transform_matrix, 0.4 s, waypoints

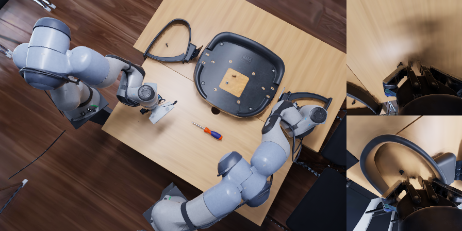R 840 -420 21, 28 -1 -96, 12 99 3, 37. L 248 116 26, 0 1 -100, -100 -3 0, 28. Camera 180 -145 1347, 10 11 -99, 77 -64 0
right matrix: -0.951 0.124 0.284 0.840 0.126 0.992 -0.009 -0.420 -0.283 0.027 -0.959 0.021; gripper: 0.037
left matrix: 0.027 -1.000 -0.001 0.248 -1.000 -0.027 0.009 0.116 -0.009 0.001 -1.000 0.026; gripper: 0.028

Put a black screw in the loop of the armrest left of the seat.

right matrix: -0.948 0.124 0.294 0.840 0.127 0.992 -0.009 -0.419 -0.293 0.029 -0.956 0.047; gripper: 0.036
left matrix: 0.024 -1.000 0.004 0.253 -1.000 -0.024 -0.002 0.116 0.003 -0.004 -1.000 0.010
